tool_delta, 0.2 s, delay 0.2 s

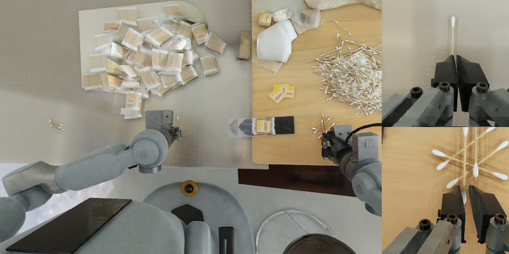R 293 838 143, -3 87 49, 100 0 7, 11. L -203 853 202, 2 92 40, 100 0 -4, 6. Camera 850, -16 96 23, 99 17 0

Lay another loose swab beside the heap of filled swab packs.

R499500502500500500501 L500500500500500500501
